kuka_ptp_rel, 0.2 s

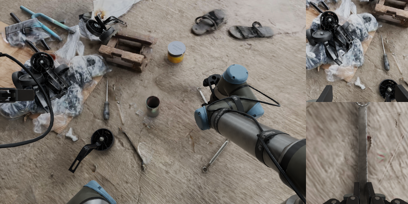R joints -72 -106 -123 -40 91 -1, 500 -281 25, 4 1 -100, 32 -95 0, 13. L joints -46 -53 -111 -84 73 41, 370 372 427, 48 2 -88, 0 -100 -2, 88. Camera 108 7 895, 45 -1 -89, -2 -100 0

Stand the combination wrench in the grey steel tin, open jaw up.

R: PTP_REL {A1 0.23, A2 3.76, A3 1.96, A4 -5.74, A5 0.01, A6 0.23}
R: GRIP(0.0)
